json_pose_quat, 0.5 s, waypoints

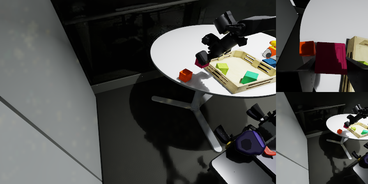R 573 -21 119, 55 5 -83, 9 -100 0, 44. Camera 157 517 527, 66 -25 -71, -43 -90 -9
{"arm": {"position": [0.573, -0.021, 0.119], "rotation": [0.015, -0.956, -0.044, -0.288], "gripper": 0.044}}

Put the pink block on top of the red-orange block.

{"arm": {"position": [0.594, 0.026, 0.117], "rotation": [0.013, -0.956, -0.047, -0.289], "gripper": 0.038}}
